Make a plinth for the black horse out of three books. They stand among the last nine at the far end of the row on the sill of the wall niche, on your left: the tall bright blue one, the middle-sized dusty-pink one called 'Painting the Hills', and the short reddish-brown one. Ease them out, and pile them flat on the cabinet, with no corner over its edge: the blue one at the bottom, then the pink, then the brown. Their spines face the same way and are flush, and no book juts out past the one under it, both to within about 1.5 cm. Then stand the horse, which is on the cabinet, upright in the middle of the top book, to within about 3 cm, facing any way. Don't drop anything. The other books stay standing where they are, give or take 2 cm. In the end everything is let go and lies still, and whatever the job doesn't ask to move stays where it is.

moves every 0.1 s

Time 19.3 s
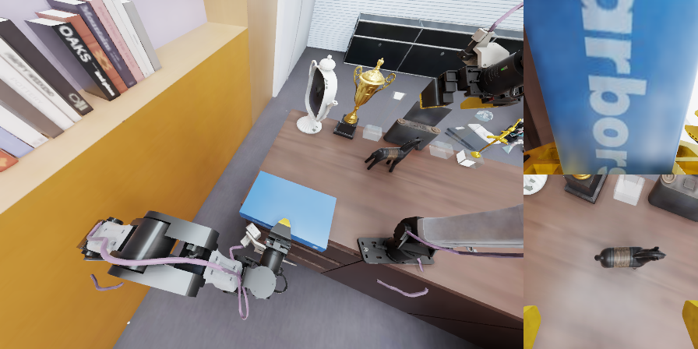C555 R613563345502587549600498499094 L521629295539500592501400499035

L502509500
L501509500
L501507500
L501506500
L501506500
L501506500
L501506500
L501506500
L500506500
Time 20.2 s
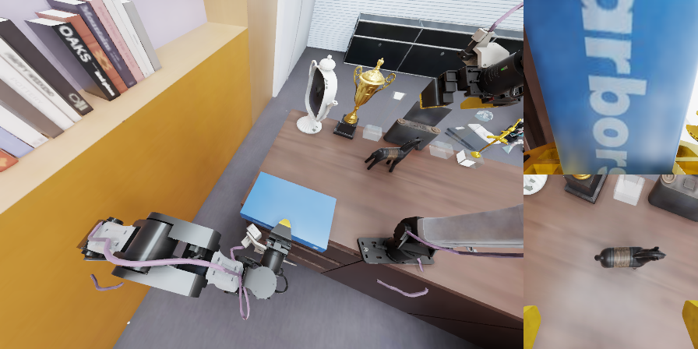C555 R613563345502587549600498499094 L521630295539500592501400499035

L500504500
L500502500
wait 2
L502502499
L504503499
L504508499
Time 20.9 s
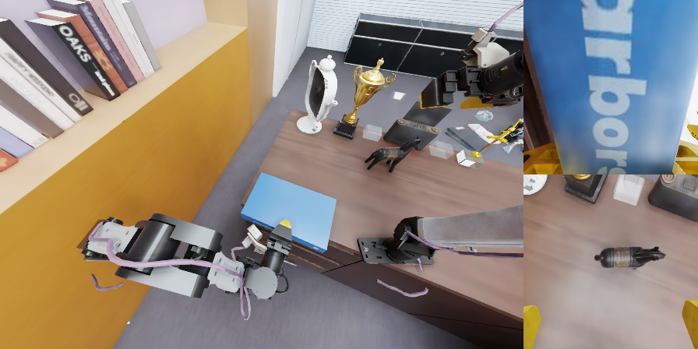C555 R613563345502587549600498499094 L522631294539500592501400499035

L502512499
L500510500500500501540
L499506500500500501540
L499504500500500502540
L499504500500500502516
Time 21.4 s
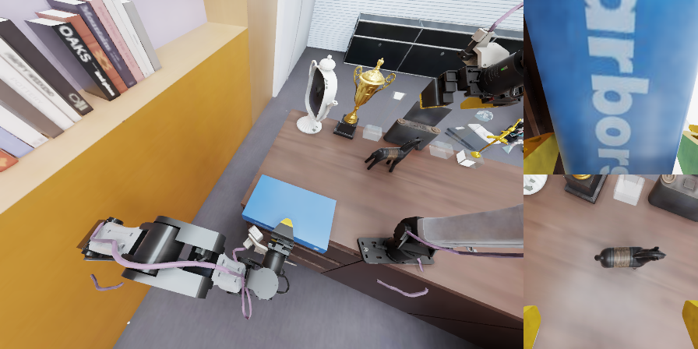C555 R613563345502587549600498499094 L522633294539500592500400500080

L499504500500500502511
L499504500
L499503500
L499503500
L499503500
L493500488
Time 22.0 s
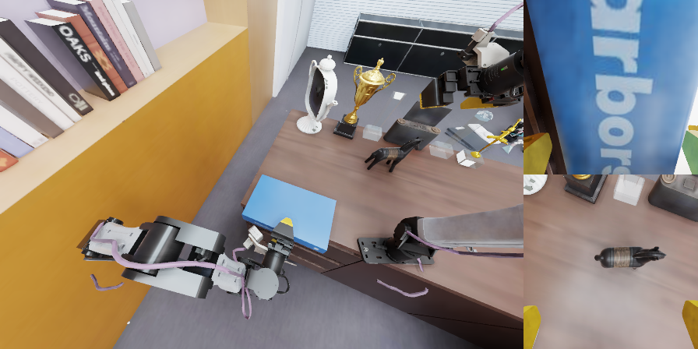C555 R613563345502587549600498499094 L522633294539500592499400500087

L487496476
L481494466501499502500
L478491463501497501500
L484489478509496521500
L488491494517496542500
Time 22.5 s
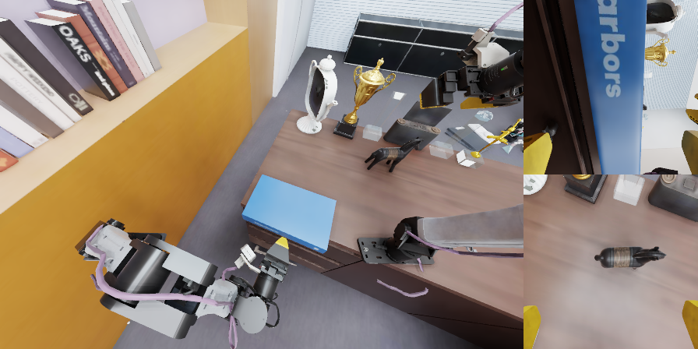C555 R613563345502587549600498499094 L517633280540500591509400496087

L493492504524496560508
L495491507527497569508
L498491506529498573505
L497493506530498576500
L497495507531498578500
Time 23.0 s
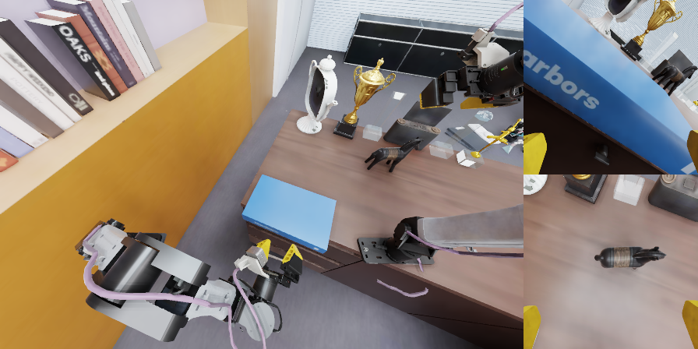C555 R613563345502587549600498499094 L516633280539500592574441468094

L496495507532498579500
L497493507524498558500
L498491508515498536500
L499490512508498518500
L501492514504498509500
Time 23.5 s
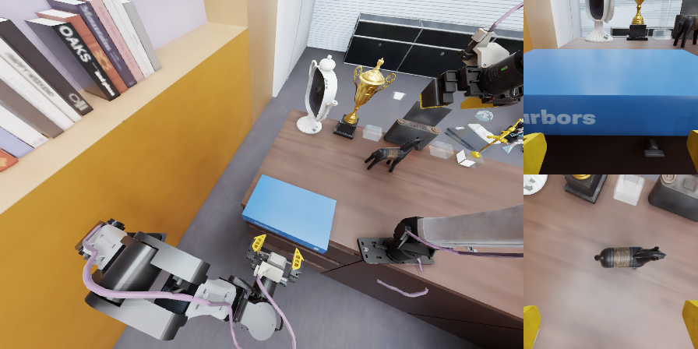C555 R613563345502587549600498499094 L516632281539500592592498461094

L504494522503499505500
L507497527502499503500
L510499531
L513501532
L514501531
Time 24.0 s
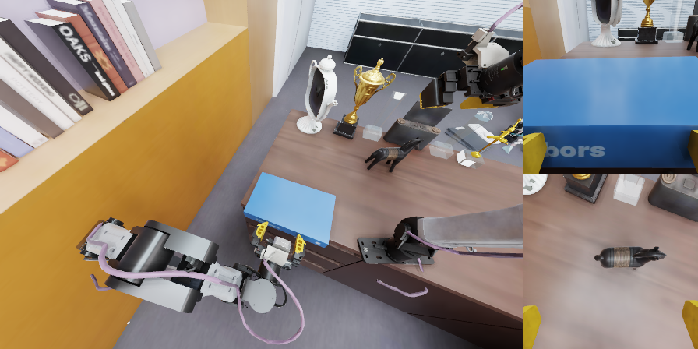C555 R613563345502587549600498499094 L519630291535499594594500465094

L513503529501503502500
L511504523501503502500
L510505519501503503500
L509504516501503502500
L509504515500503502500
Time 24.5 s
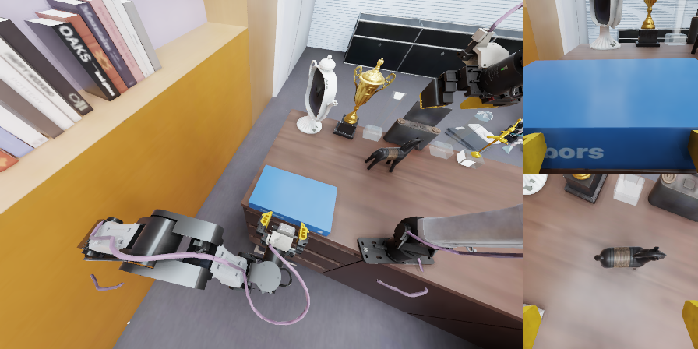C555 R613563345502587549600498499094 L522630299536499593593499464094

L508505514500502503500
L506505513500502503500
L506504512
L506504512
L506503513
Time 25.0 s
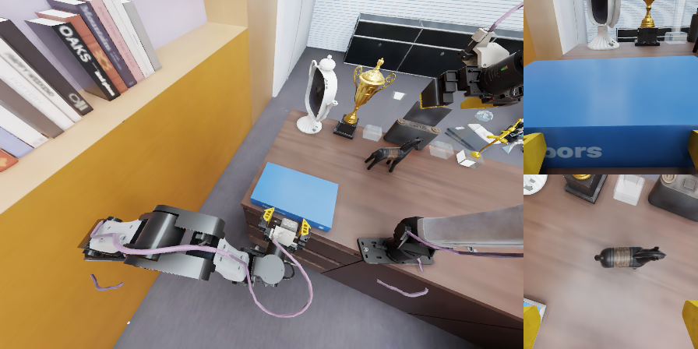C555 R613563345502587549600498499094 L524630302536500593593501464094

L505504511
L503504508
L502505505
L502505505
L502505505
L502505505
L502505505
L502505505
